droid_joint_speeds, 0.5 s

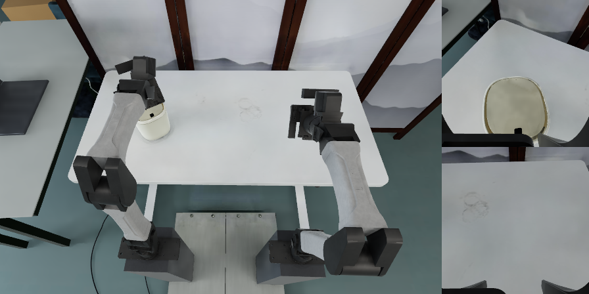R joints 0 73 70 -41 1 1, 336 -252 205, 72 -2 -69, -2 -100 0, 74. L joints -3 99 97 -46 -25 -24, 439 280 210, 62 39 -68, 51 -86 -2, 58. Camera -126 -6 869, 52 3 -86, 3 -100 -2

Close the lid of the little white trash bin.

[0.00, 0.00, 0.00, 0.00, 0.00, 0.00, 0.00, -0.08, -0.16, -0.10, -0.08, -0.04, -0.06, 0.00]
